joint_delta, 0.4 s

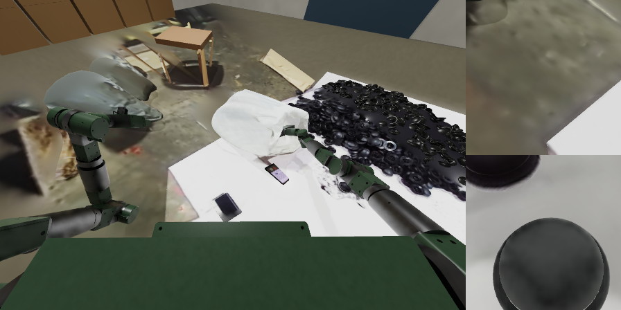R joints 153 -84 -76 3 49 29 -77, 906 -284 38, 69 35 -64, 43 -90 -3, 86. L joints -115 -84 106 -134 2 112 -16, 628 404 362, 73 2 -69, 2 -100 -1, 86. Torso joints 53. Base. Camera 144 -1 787, 59 -1 -81, -1 -100 0

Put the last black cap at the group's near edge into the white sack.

R423508486327502600557500 B500500500
